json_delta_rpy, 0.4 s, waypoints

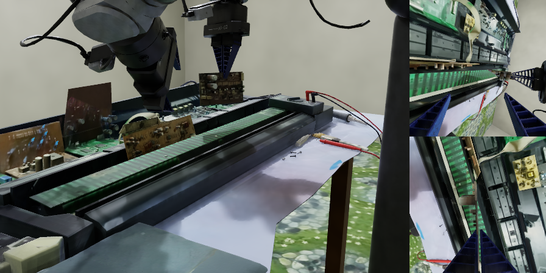R 388 -91 168, -6 27 -96, 95 -27 -13, 6. L 372 119 168, 28 -77 -57, 19 -54 82, 84. Camera -155 822 314, 53 -81 -26, -84 -54 0

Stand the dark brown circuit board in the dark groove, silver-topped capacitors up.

{"right": {"position": {"x": 3.8, "y": -11.1, "z": -11.9}, "rotation": {"roll": -3.7, "pitch": -4.2, "yaw": 9.7}, "grip": 0.00}, "left": {"position": {"x": -0.7, "y": 17.3, "z": -1.7}, "rotation": {"roll": 0.5, "pitch": 0.0, "yaw": -0.2}, "grip": 0.83}}
